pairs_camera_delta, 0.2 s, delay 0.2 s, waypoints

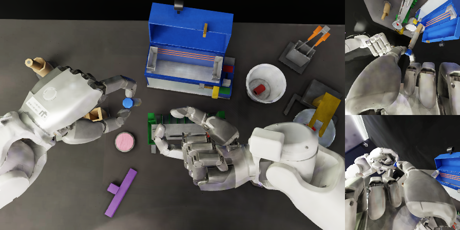R -6 10 544, -72 -63 -30, 65 -76 3, 21, tips -51 -72 198, -48 -99 197, -29 -70 100, -9 -76 95, 9 -85 85. L -75 -21 556, 65 -1 76, 18 -97 -16, 16, tips -43 84 191, -41 107 191, -23 78 97, -4 79 91, 17 85 83. Camera 866, -1 -16 -99

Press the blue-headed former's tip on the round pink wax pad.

R: position x=+0 y=+0 z=+0 rotation rx=+0.1 ry=+0.0 rz=-0.1 grip=+1 thumb thumb_x=+1 thumb_y=-1 thumb_z=+0 index index_x=+0 index_y=+1 index_z=+0 | L: position x=+44 y=+5 z=-37 rotation rx=-5.9 ry=-4.6 rz=+1.9 grip=-16 middle middle_x=+0 middle_y=+0 middle_z=+0 ring ring_x=+0 ring_y=+0 ring_z=+0
